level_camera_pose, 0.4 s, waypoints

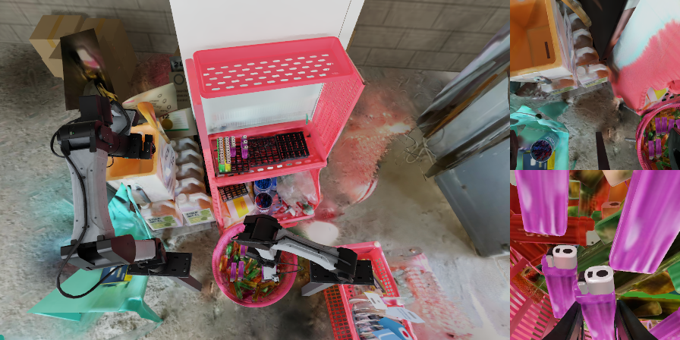R 61 1305 270, -3 97 25, -99 0 -13, 22. L -348 678 447, 4 88 47, 100 -1 -6, 98. Camera 981, 0 88 48, 100 0 0
R515826317497597525401500487022 L413669362504588547600499494098

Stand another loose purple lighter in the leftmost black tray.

R512818319494596526401497488016
